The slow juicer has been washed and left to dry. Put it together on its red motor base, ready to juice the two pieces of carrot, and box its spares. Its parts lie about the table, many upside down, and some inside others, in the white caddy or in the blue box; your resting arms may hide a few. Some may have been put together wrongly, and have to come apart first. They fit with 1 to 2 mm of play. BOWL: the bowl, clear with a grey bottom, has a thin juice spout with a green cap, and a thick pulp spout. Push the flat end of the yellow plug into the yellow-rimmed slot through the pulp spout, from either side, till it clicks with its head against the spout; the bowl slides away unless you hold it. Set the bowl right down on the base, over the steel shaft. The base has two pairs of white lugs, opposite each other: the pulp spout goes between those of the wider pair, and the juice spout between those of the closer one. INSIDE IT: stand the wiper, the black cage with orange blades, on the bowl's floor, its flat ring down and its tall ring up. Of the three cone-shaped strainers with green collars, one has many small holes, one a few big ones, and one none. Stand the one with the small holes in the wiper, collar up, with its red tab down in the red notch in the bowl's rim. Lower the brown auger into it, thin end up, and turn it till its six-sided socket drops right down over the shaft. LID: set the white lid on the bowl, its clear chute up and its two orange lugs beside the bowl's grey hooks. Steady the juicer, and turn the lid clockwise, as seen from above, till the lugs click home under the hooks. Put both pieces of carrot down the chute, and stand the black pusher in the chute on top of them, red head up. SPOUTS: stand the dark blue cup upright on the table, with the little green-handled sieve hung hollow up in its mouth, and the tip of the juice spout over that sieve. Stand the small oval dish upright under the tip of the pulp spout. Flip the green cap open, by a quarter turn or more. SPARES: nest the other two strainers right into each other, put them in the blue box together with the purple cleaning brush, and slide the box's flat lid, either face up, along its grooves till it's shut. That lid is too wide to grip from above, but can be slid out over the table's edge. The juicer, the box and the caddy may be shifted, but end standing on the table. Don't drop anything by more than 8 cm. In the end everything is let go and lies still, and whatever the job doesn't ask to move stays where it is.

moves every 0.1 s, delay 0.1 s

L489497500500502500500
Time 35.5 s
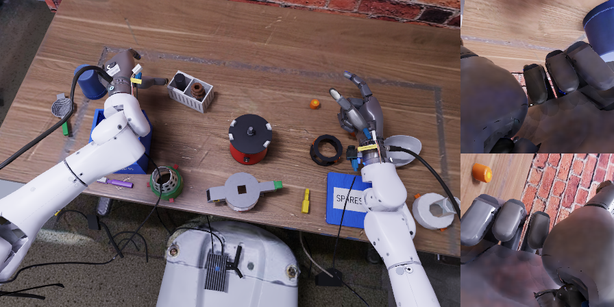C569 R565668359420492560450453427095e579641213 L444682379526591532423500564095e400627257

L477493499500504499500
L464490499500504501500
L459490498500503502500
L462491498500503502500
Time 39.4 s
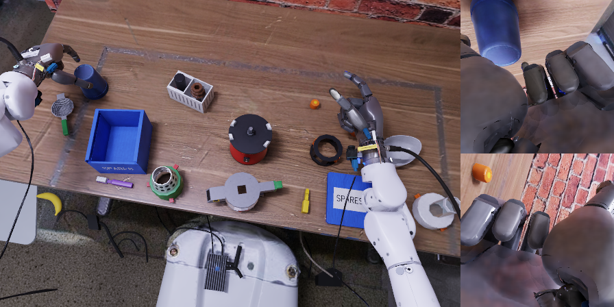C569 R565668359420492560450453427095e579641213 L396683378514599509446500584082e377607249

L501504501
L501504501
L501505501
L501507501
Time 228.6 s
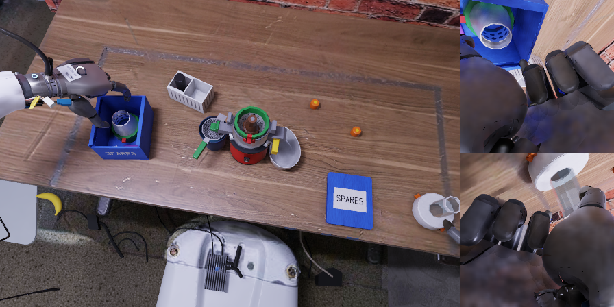C569 R631684281464564568412500452052e580627152 L425674347500600501548499588072e377611246

R496508508
R496507508
R497506507
R498505506
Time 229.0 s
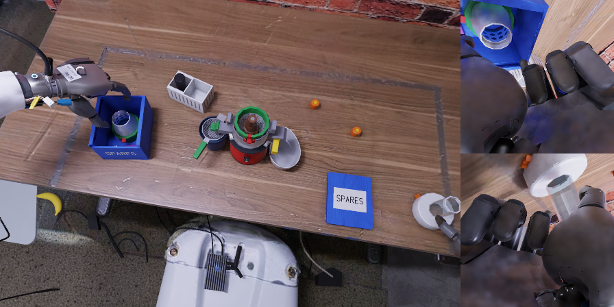C569 R629687284464564568412500452052e580629154 L425675346500600501548499588072e377611245

R497505506
R498505506
R498505505
R499504503
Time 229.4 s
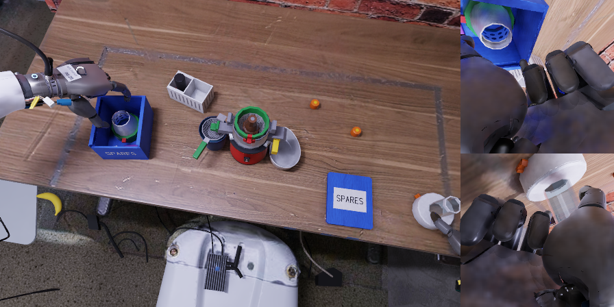C569 R628689286464564568412500452052e580631156 L425675346500600501548499588072e377611245

R499502502499500500460
R500501501499500500460
R500499500500500500468
R500500500500500500468
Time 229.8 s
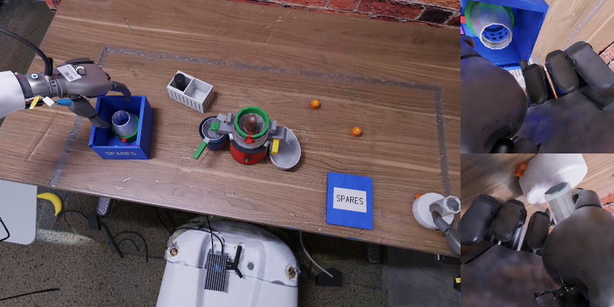C569 R628690287464564567412500453035e580631157 L425675346500600501548499588072e377611245

R500500500500500500468
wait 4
R500487500 L504499499499498496500
R500474500 L507499498497497492500
R494466503502494503490 L518498497495495488500
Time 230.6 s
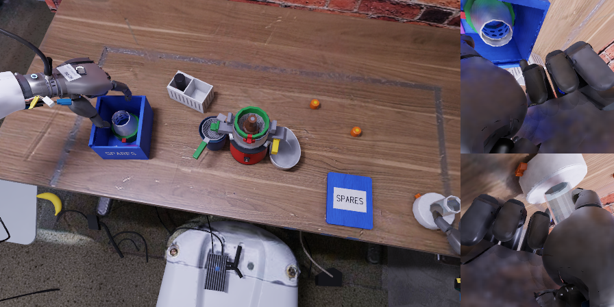C569 R628687287464565567412499453035e580630156 L426674346504600500547499589072e377611245

R487468505503489507490 L528496496495494486500
R481475509504488506490 L533496495496495486493
R476481511503489505490 L532497493496496488493
R475485512503490505490 L529497494496496489500
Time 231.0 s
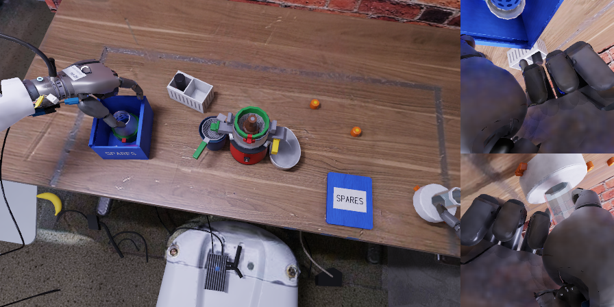C569 R621676289449558563420495441035e584627155 L437672345522597494539496592069e379615243

R472485513503489505490 L529496495496496489494
R470486513502489504490 L530496495496496489493
R469486514502489504490 L531496494496497489500
R480489510502493502490 L520498496498498494500e502505495
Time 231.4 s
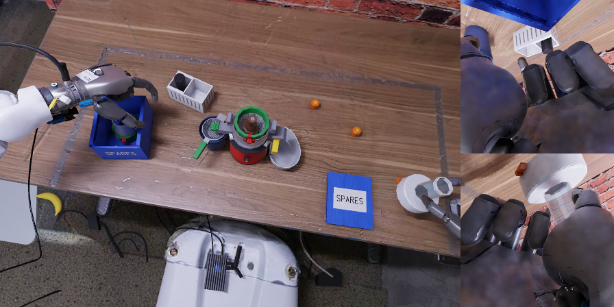C569 R610671294436553556430491429035e587627158 L448670343538592491533496594060e381620240

R480490510502494502490 L520498496498498494494e502505495
R473489512502492502490 L526496495497497491494
R466486515503489502490 L532496494496496489500
R479490510502493502490 L522499495498498493500
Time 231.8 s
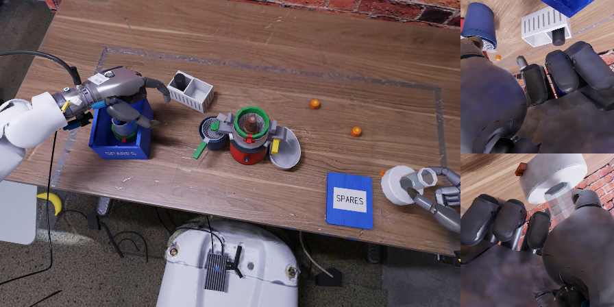C569 R600667298429550550439491421035e588628161 L458668342548587489528496596053e383624238

R480491510502494502490 L522499495498498493493
R473490512502492502490 L526497496497496491492
R466486515502490501490 L532496494496496489500
R478490510501494501490 L521499495497498492500
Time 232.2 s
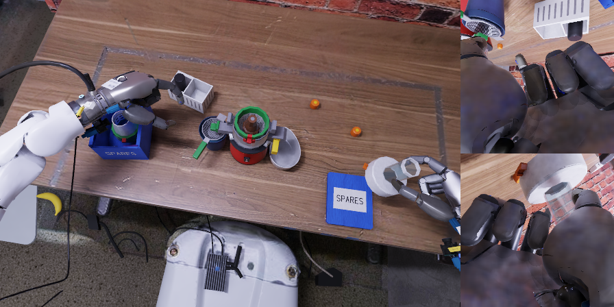C569 R590663302423547543448492415035e590629166 L467667341558581488524497597045e386628235

R479490510502494501490 L520500496498498492500
R473490512502491501490 L524500497497497491500
R467487515502490501490 L529502494496496490500
R479491510501494500490 L520501496498498493500
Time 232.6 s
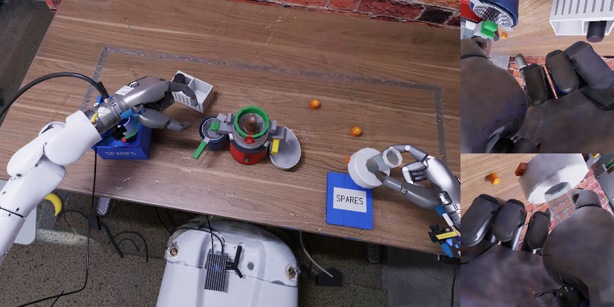C569 R579660306418545535457493410035e592630171 L476667339568573488519498598045e391632233

R478491510501494500490 L514503496498499494500e505504498
R472490512501492500490 L513504499498498494500e506504499
R466486515502490500490 L515506498498498494500
R479490510502493500490 L510504499499498496500
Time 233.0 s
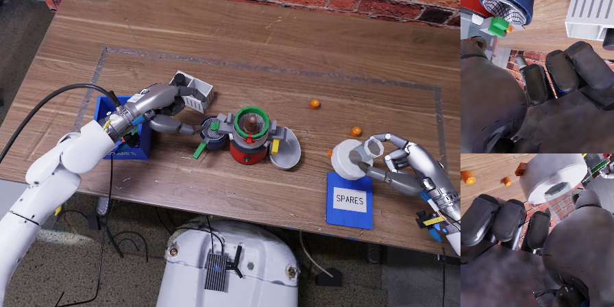C569 R569656310415545527467494406035e593630176 L482668338574566488517500599045e393635232

R479491510502493500490 L505501500
R473491512501492499490
R466487515502491499490
R478490510502494499490
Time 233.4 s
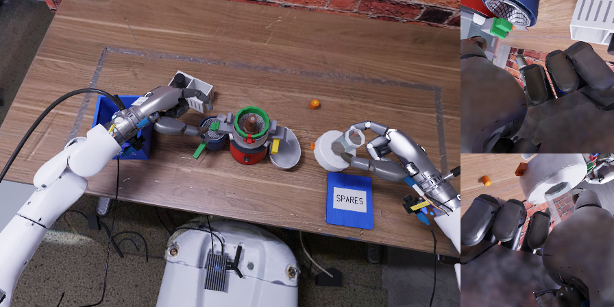C569 R559653315413545519477496403035e594631184 L484669338576564488515500599045e395636231

R478491510501493499490
R472491512501491498490
R467488515502490498490
R479492510501494499490
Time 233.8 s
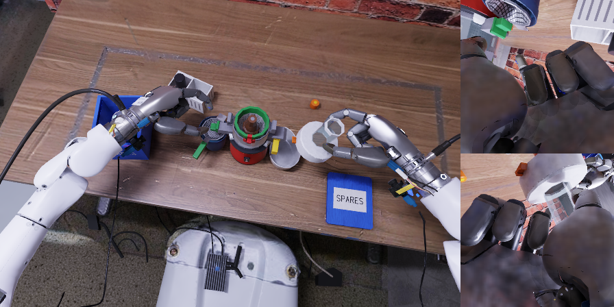C569 R548650319412547509488498401035e595632192 L484669338576564488515500599045e395636231

R479492511501494499490
R472492512501492497490
R466488515502490497490
R478490510501493498490
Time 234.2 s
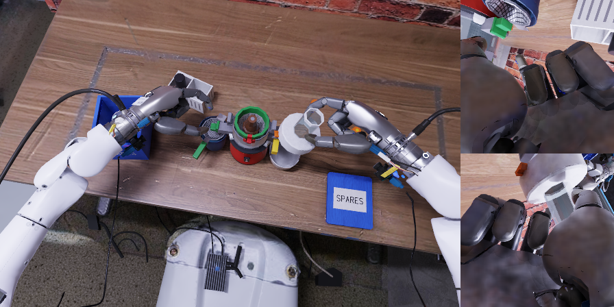C569 R538647323413550501499499400035e594633201 L484669338576564488515500599045e395636231

R478492511501493498490
R472493513501491496490
R467490515502490496490
R478490511502494498490
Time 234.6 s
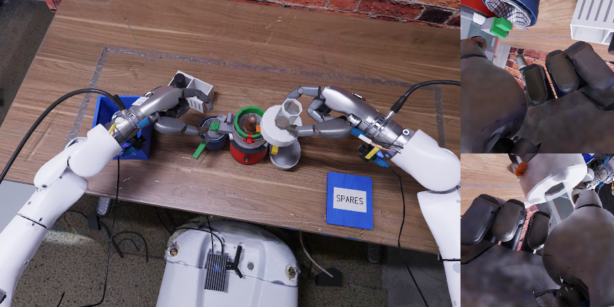C569 R528645327416554491510500401035e593632212 L484669338576564488515500599045e395636231

R482494509501494497490
R482498508501493496490
R482496509501493497490
R485496507501494497490
